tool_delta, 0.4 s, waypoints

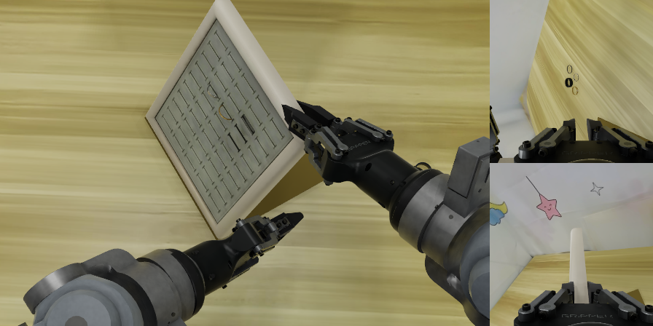R 48 797 315, -64 37 68, 75 51 43, 16. L 54 875 206, 66 58 47, -49 81 -32, 15. Camera 1000, 0 95 30, 100 0 0

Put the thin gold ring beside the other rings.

R500500500500500500484 L455499457504499501501
